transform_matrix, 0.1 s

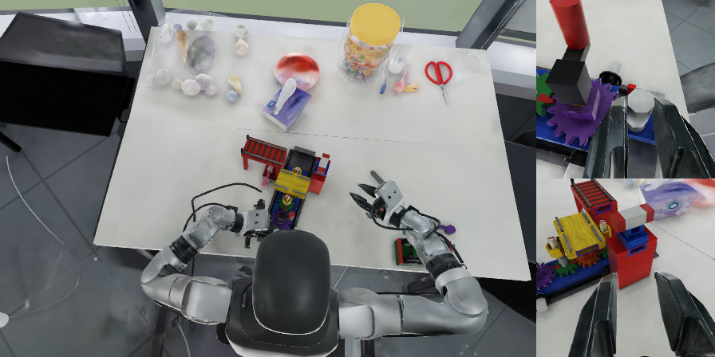R 298 -170 159, 61 70 -37, 76 -66 0, 27. L 200 23 57, 0 -87 -50, -100 0 0, 16. Camera -41 37 993, 39 2 -92, 9 -100 2
right matrix: 0.242 0.755 0.609 0.298 0.279 -0.656 0.702 -0.170 0.929 0.000 -0.369 0.159; gripper: 0.027
left matrix: 0.006 -1.000 0.002 0.200 -0.501 -0.004 -0.865 0.023 0.865 0.004 -0.501 0.057; gripper: 0.016

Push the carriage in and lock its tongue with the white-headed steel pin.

right matrix: 0.242 0.755 0.609 0.298 0.278 -0.655 0.702 -0.170 0.929 -0.001 -0.369 0.159
left matrix: 0.003 -1.000 0.005 0.208 -0.502 -0.006 -0.865 0.022 0.865 0.000 -0.502 0.058; gripper: 0.000
